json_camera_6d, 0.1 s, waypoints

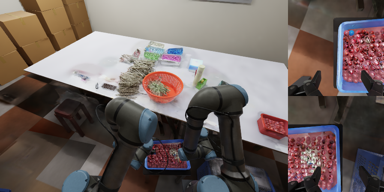R 374 434 1079, 0 63 78, 100 0 0, 84. L 16 470 1046, -1 57 82, 100 1 0, 87. Camera 1603, 0 -70 -72
{"right": {"position": [0.374, 0.434, 1.079], "rotation": [-0.001, -0.779, 0.627, 1.000, 0.001, 0.002], "gripper": 0.084}, "left": {"position": [0.016, 0.470, 1.046], "rotation": [0.007, -0.819, 0.573, 1.000, 0.011, 0.003], "gripper": 0.087}}

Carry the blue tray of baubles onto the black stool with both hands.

{"right": {"position": [0.373, 0.416, 1.061], "rotation": [-0.003, -0.774, 0.633, 1.000, -0.004, 0.000], "gripper": 0.087}, "left": {"position": [0.016, 0.452, 1.028], "rotation": [0.005, -0.823, 0.569, 1.000, 0.009, 0.005], "gripper": 0.087}}
